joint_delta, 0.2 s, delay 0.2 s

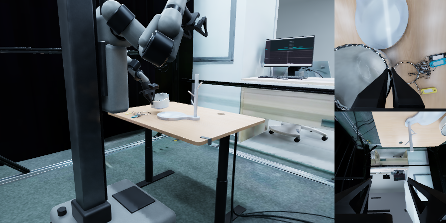R joints 42 71 121 -142 16 -68 -81, 276 -251 434, 79 -1 -62, 1 100 0, 89. L joints -49 67 -81 -117 -1 22 -31, 351 167 74, 18 -29 -94, -97 11 -22, 8. Camera -503 -929 316, 65 73 -21, 75 -67 0

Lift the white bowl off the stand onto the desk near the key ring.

L504531537579485385470492
